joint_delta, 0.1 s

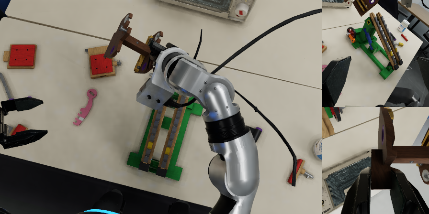R joints -108 -28 49 48 -25 -42 66, 405 26 226, 49 41 -76, 7 86 51, 18. L joints 2 77 53 -3 -64 69 -73, 223 225 219, 47 -85 -25, -72 -53 45, 81. Camera 143 -40 808, 25 6 -97, 23 -97 0

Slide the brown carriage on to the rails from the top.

R459504554577410430460482 L502501503502500505502501
